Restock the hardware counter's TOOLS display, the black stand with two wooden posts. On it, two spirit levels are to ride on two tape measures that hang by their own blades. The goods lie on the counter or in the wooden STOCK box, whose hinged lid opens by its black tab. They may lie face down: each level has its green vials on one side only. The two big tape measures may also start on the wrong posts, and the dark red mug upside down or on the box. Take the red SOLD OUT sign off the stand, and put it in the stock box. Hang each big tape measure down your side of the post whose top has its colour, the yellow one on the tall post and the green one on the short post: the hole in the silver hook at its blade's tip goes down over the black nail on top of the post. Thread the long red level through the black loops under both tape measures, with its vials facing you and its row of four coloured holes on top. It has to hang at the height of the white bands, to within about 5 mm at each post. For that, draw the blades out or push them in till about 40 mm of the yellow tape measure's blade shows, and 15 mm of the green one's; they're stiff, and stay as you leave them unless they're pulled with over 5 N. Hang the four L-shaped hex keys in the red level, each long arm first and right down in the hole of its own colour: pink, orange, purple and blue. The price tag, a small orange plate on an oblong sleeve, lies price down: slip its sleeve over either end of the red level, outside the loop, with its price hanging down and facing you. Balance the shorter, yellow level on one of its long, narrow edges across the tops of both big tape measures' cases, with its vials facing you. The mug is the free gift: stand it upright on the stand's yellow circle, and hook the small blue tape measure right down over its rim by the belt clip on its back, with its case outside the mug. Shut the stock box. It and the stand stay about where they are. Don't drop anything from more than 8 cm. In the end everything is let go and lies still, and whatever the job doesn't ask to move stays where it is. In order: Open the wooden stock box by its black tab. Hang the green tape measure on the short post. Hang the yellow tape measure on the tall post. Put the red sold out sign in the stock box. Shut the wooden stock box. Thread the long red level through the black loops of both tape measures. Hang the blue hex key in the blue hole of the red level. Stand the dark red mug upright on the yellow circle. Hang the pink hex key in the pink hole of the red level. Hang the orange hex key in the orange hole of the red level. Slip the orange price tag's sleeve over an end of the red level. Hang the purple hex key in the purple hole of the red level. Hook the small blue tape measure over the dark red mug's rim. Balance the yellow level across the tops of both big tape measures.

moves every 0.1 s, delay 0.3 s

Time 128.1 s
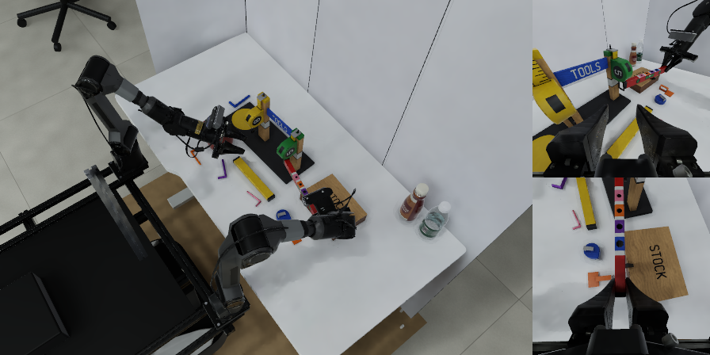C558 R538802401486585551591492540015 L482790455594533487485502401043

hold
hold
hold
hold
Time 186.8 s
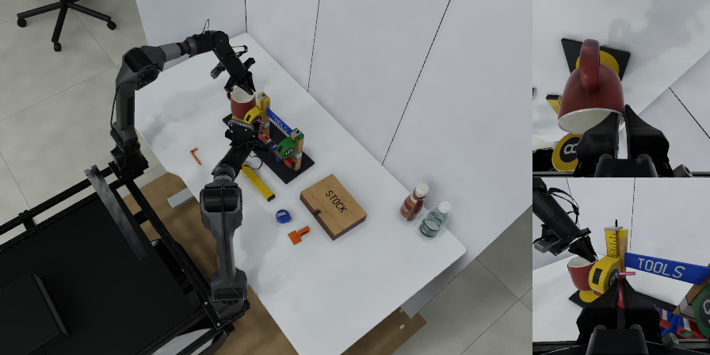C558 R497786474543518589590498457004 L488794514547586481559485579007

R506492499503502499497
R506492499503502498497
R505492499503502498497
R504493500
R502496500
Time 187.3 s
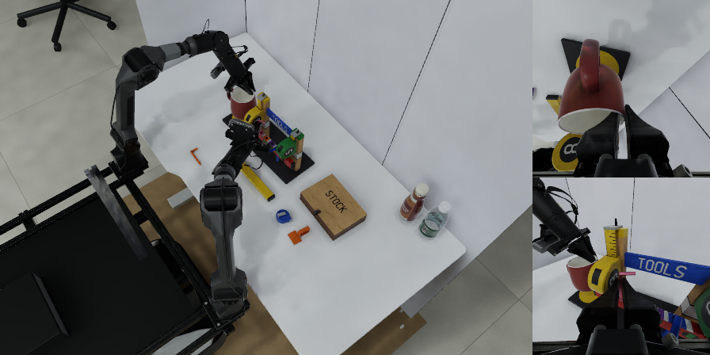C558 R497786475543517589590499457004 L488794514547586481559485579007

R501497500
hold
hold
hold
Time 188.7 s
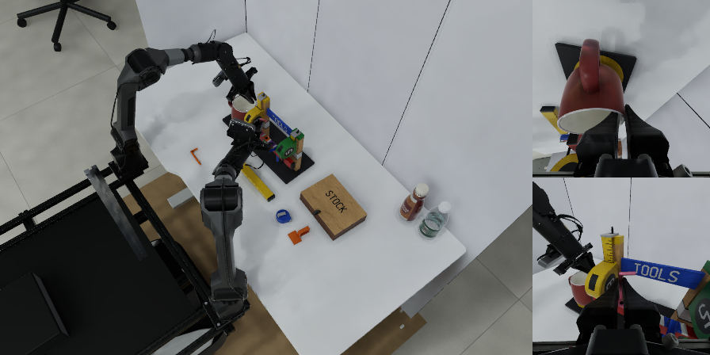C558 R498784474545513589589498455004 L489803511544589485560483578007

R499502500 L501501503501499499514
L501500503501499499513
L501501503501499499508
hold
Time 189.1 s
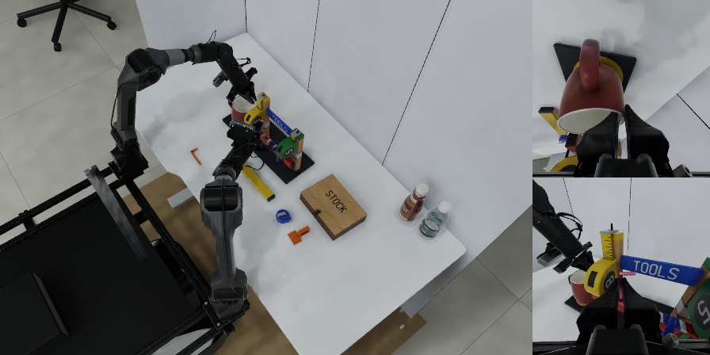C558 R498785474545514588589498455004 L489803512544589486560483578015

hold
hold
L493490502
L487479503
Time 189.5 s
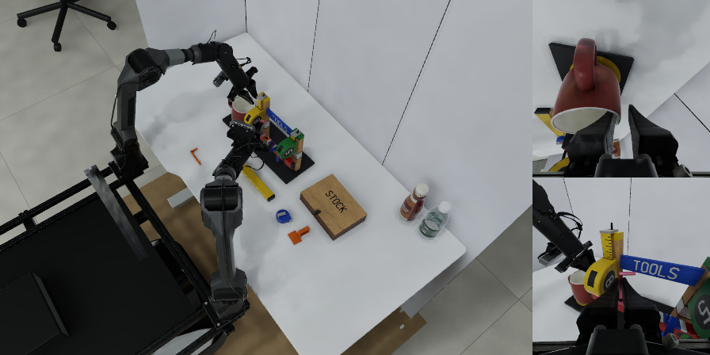C558 R498785474545514588589498455004 L489803512545588487559482579019

L483470503
L480466504
L475470495500502504500
L469475485500504507500
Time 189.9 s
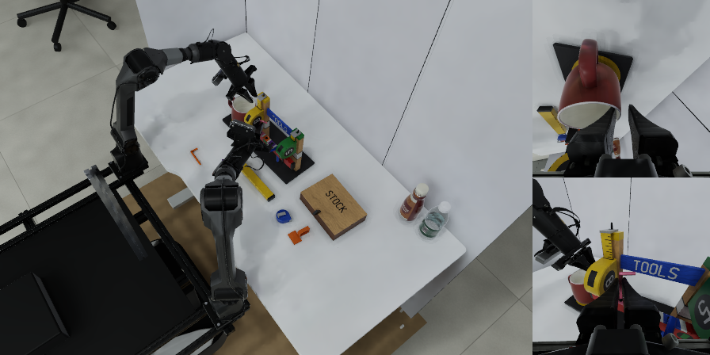C558 R498785474545514588589498455004 L487797513546588487559481579019

L475484486500504507500
L474492481500505508500
L471499474500506510500
L470500470500506510500
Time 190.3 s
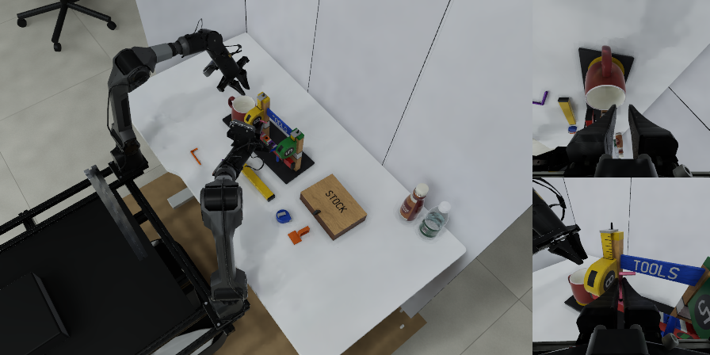C558 R498785474545514588589498455004 L479788510542590486562483577019

L468506468500507510500
L468512469501506509500
L470515472501506509500
L471518473501506508500
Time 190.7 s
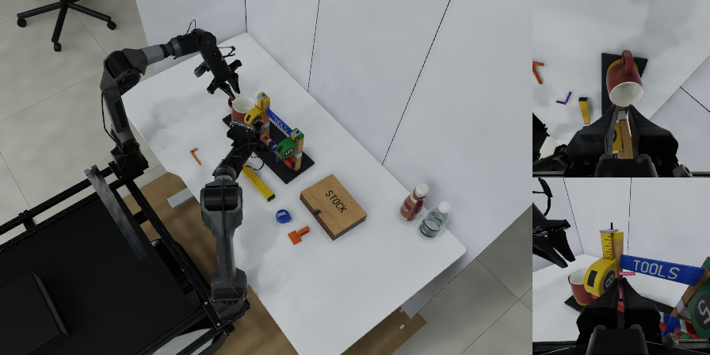C558 R498785474545514588589498455004 L472788502535592484567487573019

L471520474502506507500
L472522475502505506500
L473522476502505506500
L473522476503505506500
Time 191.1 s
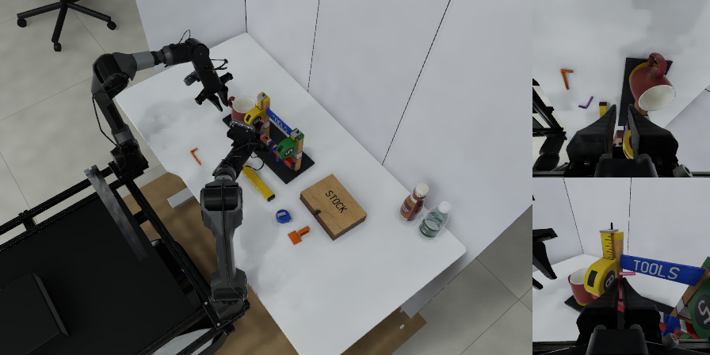C558 R498785474545514588589498455004 L460794491525595483574493567019

L474522477503505505500
L474522477503505505500
L474522477502505505500
L475521478502504505500
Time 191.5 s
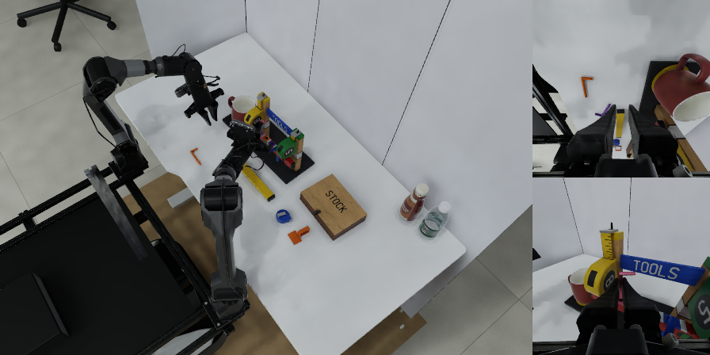C558 R498785474545514588589498455004 L453800483519597483577496563019

L482515486502503504500
L485512489502503503500
L487510490502503503500
L487510490502503503500
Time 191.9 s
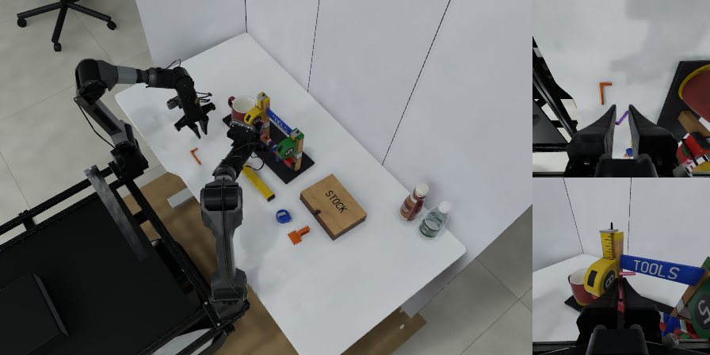C558 R498785474545514588589498455004 L444807475514598483581499559019

L488510491502502503500
L490508493502501503500
L492507495501501502500
L493506496501501502500
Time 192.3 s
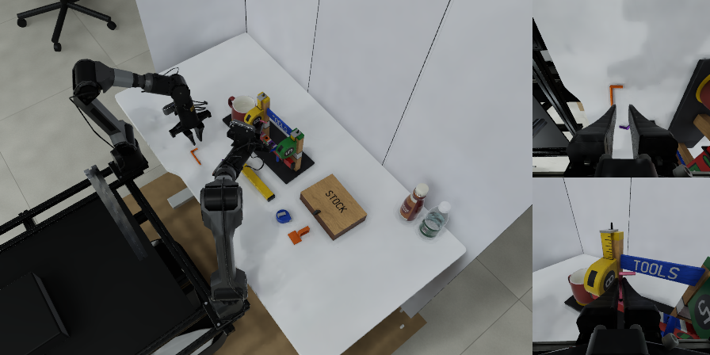C558 R498785474545514588589498455004 L441810471511598484582500557019

L493506496
L493505495502502502500
L493505496502502502500
L495504498
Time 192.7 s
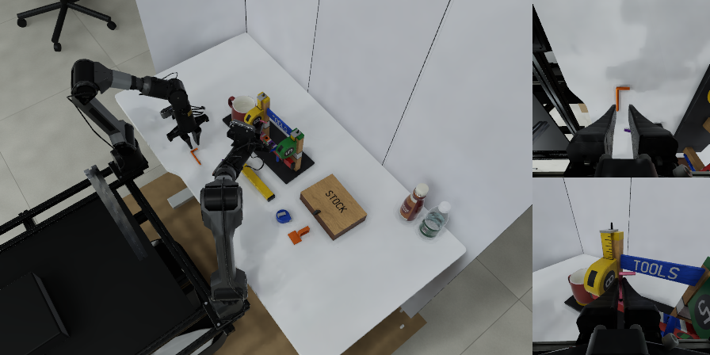C558 R498785474545514588589498455004 L438812469510598485583500556019

L496502500
L497501501
L498501501
L497502501
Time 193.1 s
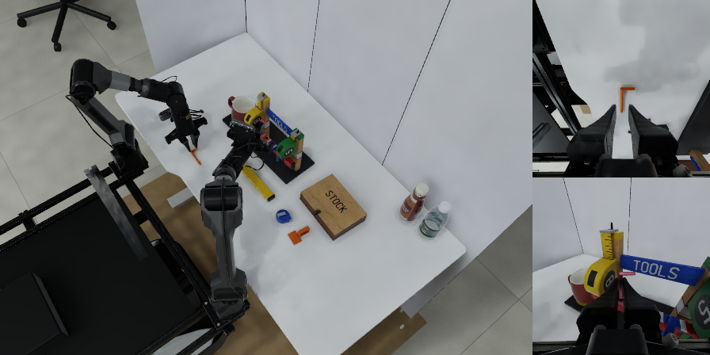C558 R498785474545514588589498455004 L438813468509598485583500555019

L497502501
L498501501
hold
hold
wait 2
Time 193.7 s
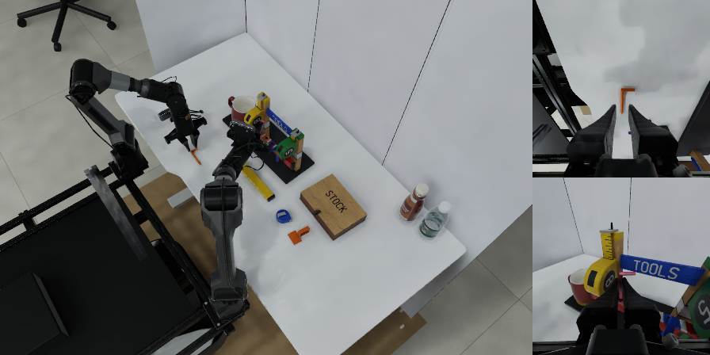C558 R498785474545514588589498455004 L437813468509599486583500555019

R500502499
R500503499
R500505499
R500506499
R500506500
R500506500
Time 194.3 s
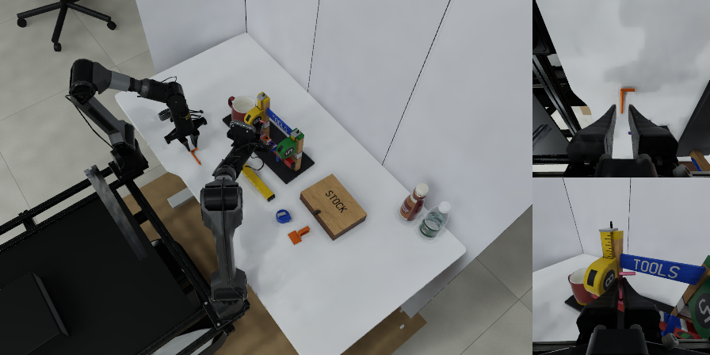C558 R498786474545515588589499455004 L437813468509599486584500555019

R500507500
R500507500500499500497
R500505500
R500505500
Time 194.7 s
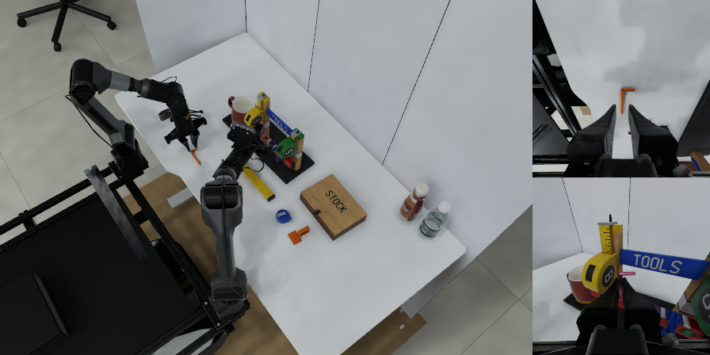C558 R499788474545515588589499455004 L437813468509599486584500555019

R501507500499500499497
R501507500
R501504500
hold
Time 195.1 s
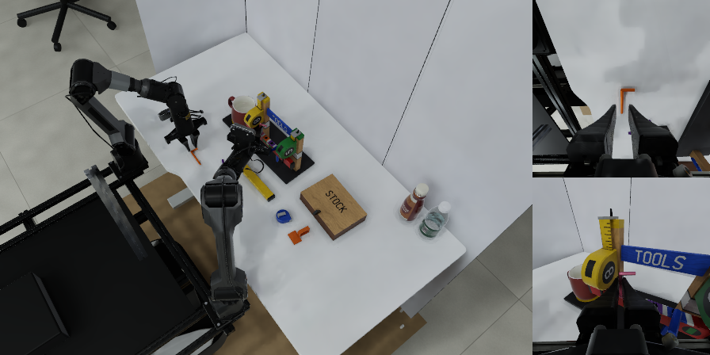C558 R498790474544515589590499456004 L437813468509599486584500555019

R501500500500500499514
R501500500500500499509
R501500500500500499505
hold
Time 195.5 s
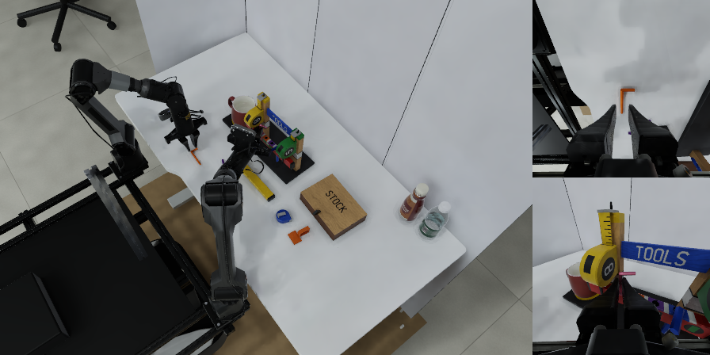C558 R498791474544516588590499456007 L437813468509599486584500555019

hold
hold
R500499497
R498499494
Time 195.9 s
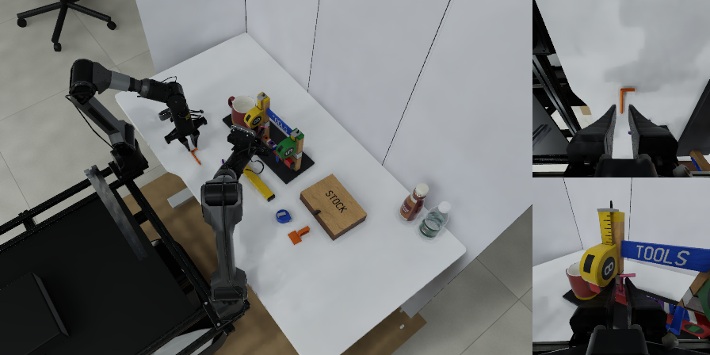C558 R498791474544516588590498456013 L437813468509599486584500555019

R497498492
R495496492
R495494491
R496494494
R496494493
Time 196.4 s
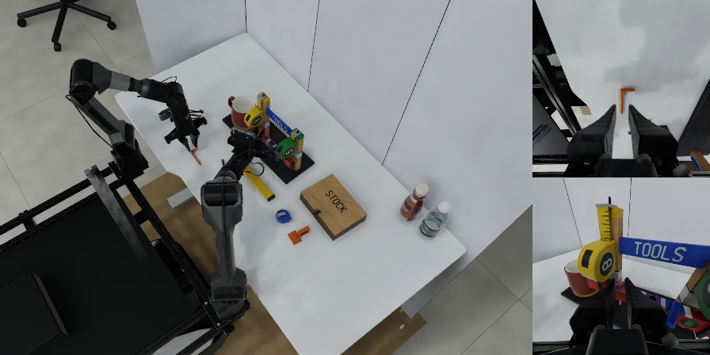C558 R498792472544517588589497455013 L437813468509599486584500555019

R496494492
R495494491
R495494491
R495494491
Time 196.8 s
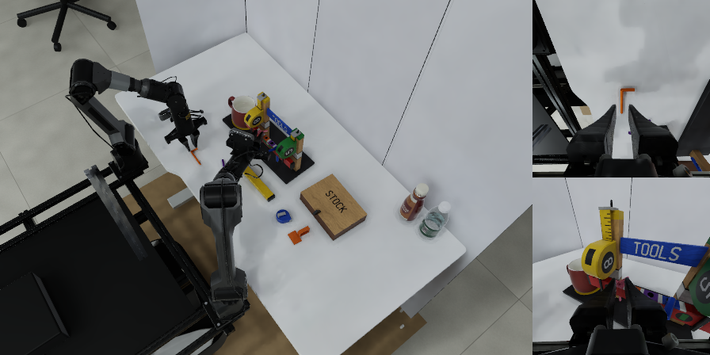C558 R497792470544516588590497456013 L437813468509599486584500555019

R496495494
R498495496
R499495498
R499495498
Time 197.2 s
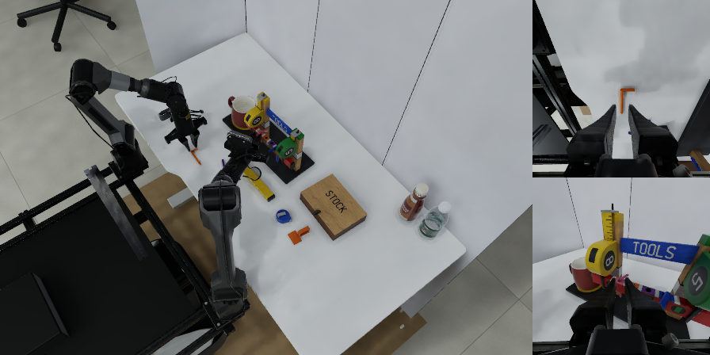C558 R496791468544516588590497456013 L437813468509599486584500555019

R499496498
R499496498
R499497499
R499498499
hold
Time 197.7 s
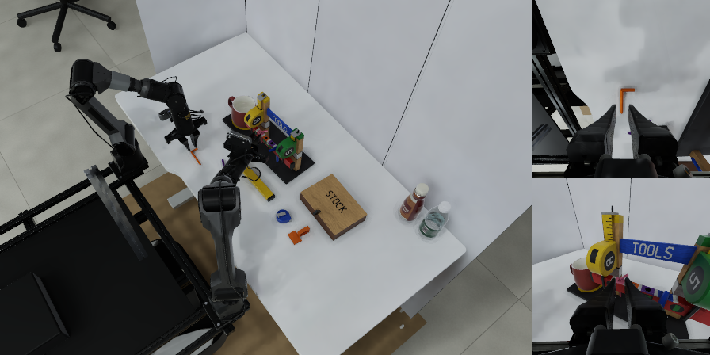C558 R496791467544516588590498456013 L437813468509599486584500555019

hold
hold
hold
R497498498499496507500 L501509499
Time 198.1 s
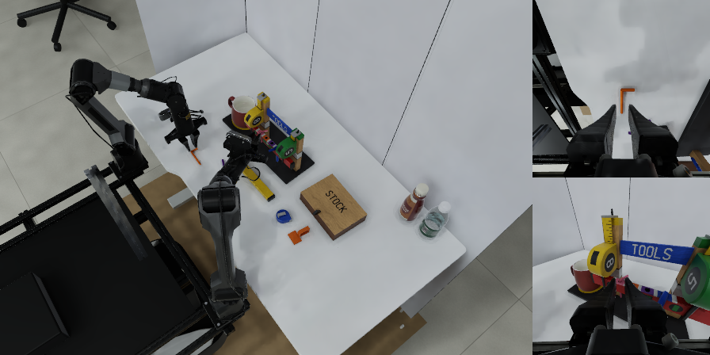C558 R495790467544516588590499456013 L437813468509599486584500555019

R494496497498491513500 L501518498
R492496493495488518500 L502522498499500500500
R492498489493488519500 L502522498
R493501482490489519500 L503519497
R495504476488490518500 L503518497
R499507467485493517500 L502512498
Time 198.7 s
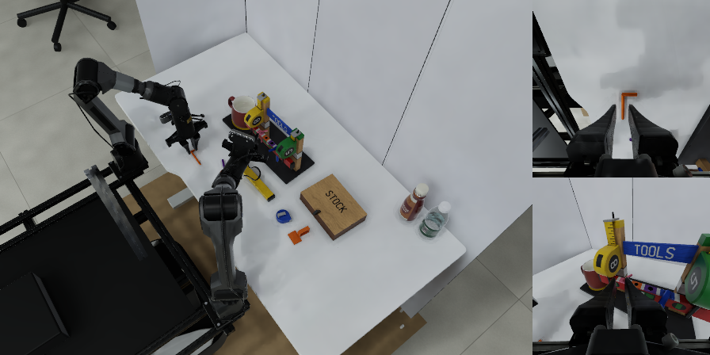C558 R493788465532524592593512464013 L437818468507599486584502555019

R502510461482496516500 L501507498
R506513458481500513500 L501503499
R510514457481503510500 L500503499
R510513463484503507500 L500503499
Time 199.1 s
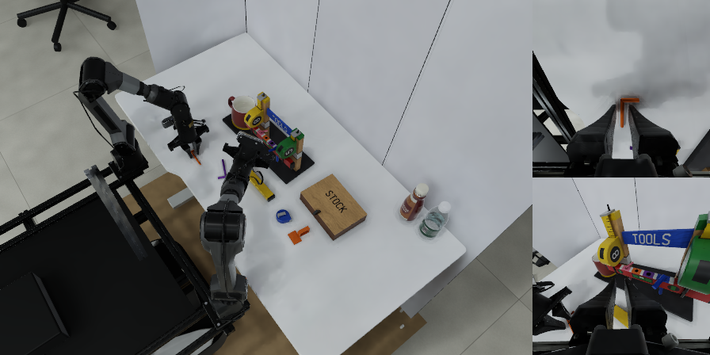C558 R492788456518541589591528469013 L438822468507599486583502555019

R512512463485505505500 L500502499
R514512461486507504500
R516511462486509504500
R518511461486511502500 L500500500500500500481
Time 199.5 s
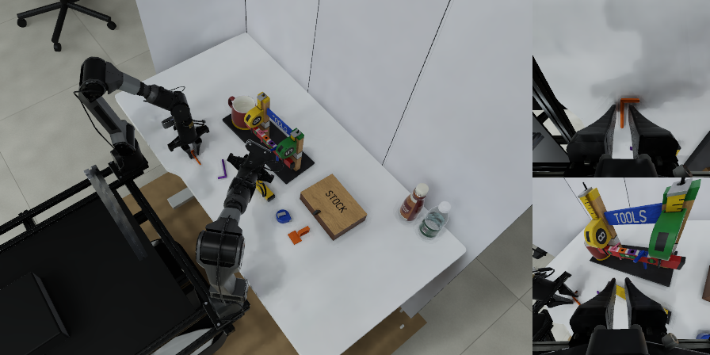C558 R495792443515557580587530462013 L438823468508599486584502555019

R520511460486512501500 L500500500500500500481
R520510461487511501500 L500500500500500500495
R522511461487512500500 L500491500
R523512460487513500500 L500482500
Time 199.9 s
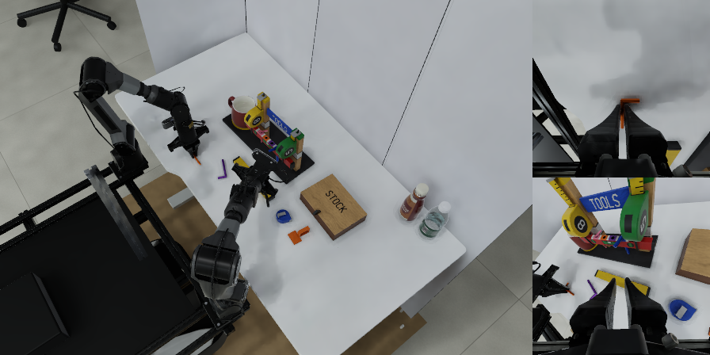C558 R499794430520568570582528449013 L438823467508599485584501555005

R522512464489513500500 L500477500
R524515465489513500506 L504477499501503497496
R527517466489513499506 L507480499501505496496
R526517468489513499500 L508482498501505495496
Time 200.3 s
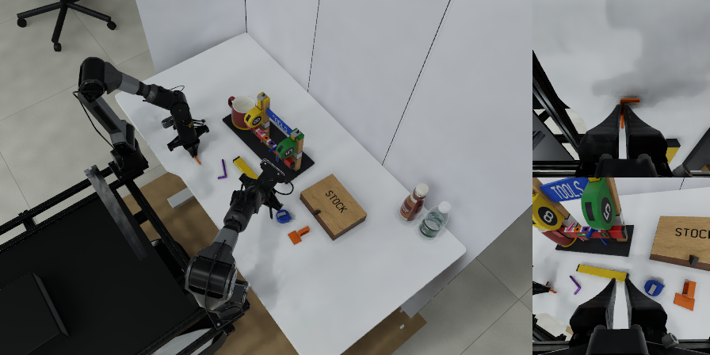C558 R506797417529576558574521436013 L438820467508598485584502555005

R527520470490513499509 L512486497501508492496
R528523471490513499509 L516490495502511490496
R529526471489512500505 L520492494502513489496
R530528472488512500509 L524492494502513487496
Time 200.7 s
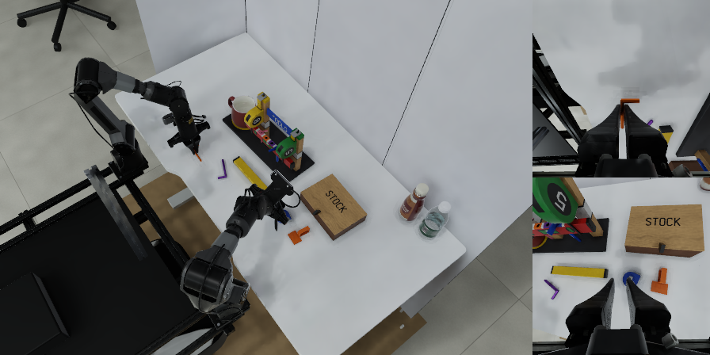C558 R513801407536581546565514425023 L440816466511598485586498551005

R530529473489512500509 L525492494502512486496
R530528474490512500505 L524493493502512487496
R521520483493508500500 L527492492503514485496
R511511491496504500500 L529492491505516484496
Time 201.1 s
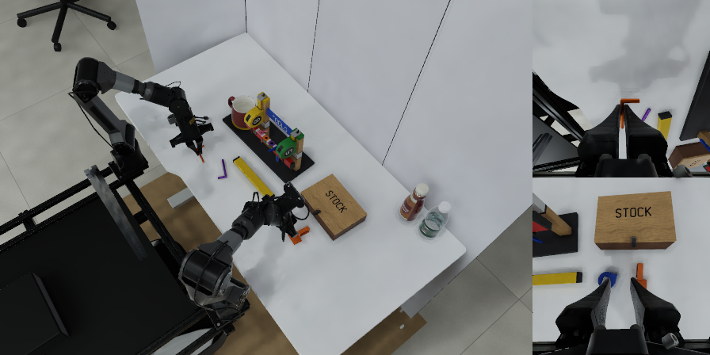C558 R522809398542585532554505416035 L445814464520597484592487537005

R505506496 L532490491506517482496
R503504497 L532489491507517482496
R502504497 L532488491507516481496
R502504498 L532487491508516481496
